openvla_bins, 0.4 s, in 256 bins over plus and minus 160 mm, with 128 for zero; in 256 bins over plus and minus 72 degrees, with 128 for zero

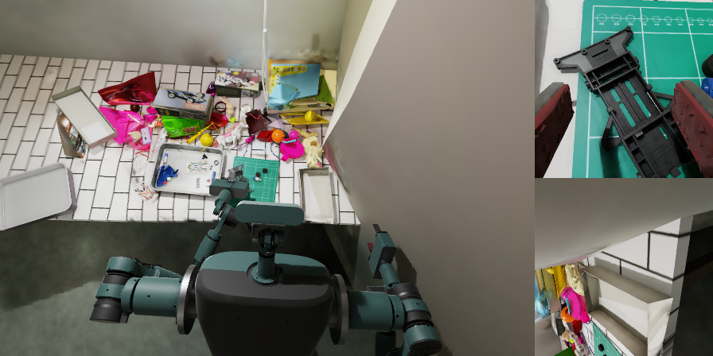R 412 227 1147, 4 -49 87, -5 87 50, 86. L -142 2 1329, 14 -39 91, 99 11 -10, 46. Camera 1324, 1 -34 -94

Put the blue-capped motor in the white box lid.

128 128 128 128 128 128 255 183 127 139 113 122 135 133
